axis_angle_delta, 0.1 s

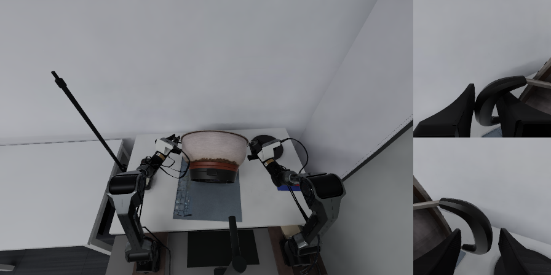R 446 -200 168, 95 30 -9, 31 -94 12, 41. L 497 204 180, 87 -48 -2, -49 -87 -7, 22. Camera -122 44 891, 65 0 -76, -3 -100 -2

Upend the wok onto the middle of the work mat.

right position: 0.9 -0.3 1.4; rotation: 0.61 -0.75 -0.24 3.8; gripper: 4.2
left rotation: 0.90 0.29 0.34 0.1; gripper: 0.0
